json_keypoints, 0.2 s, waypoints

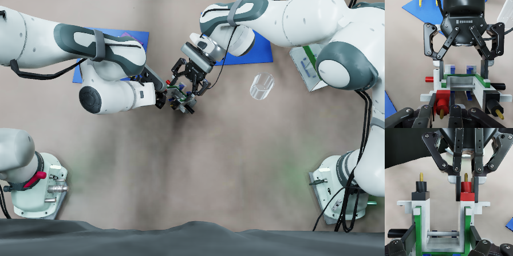R 282 45 88, -60 60 -53, 71 71 0, 77. L 271 105 122, 41 -42 -81, -71 -70 1, 21. Camera -172 1 1146, 29 0 -96, 1 -100 1
{"right": {"points": [353.8, -27.3, 151.9, 247.3, 10.3, 88.6, 316.1, 78.9, 88.1]}, "left": {"points": [221.7, 156.0, 219.1, 256.1, 90.7, 122.3, 285.2, 119.4, 121.9]}}

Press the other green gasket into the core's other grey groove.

{"right": {"points": [343.7, -22.5, 158.9, 257.1, 26.7, 86.3, 298.3, 66.4, 86.5]}, "left": {"points": [221.2, 155.3, 219.2, 263.4, 97.9, 122.1, 277.8, 112.0, 122.1]}}
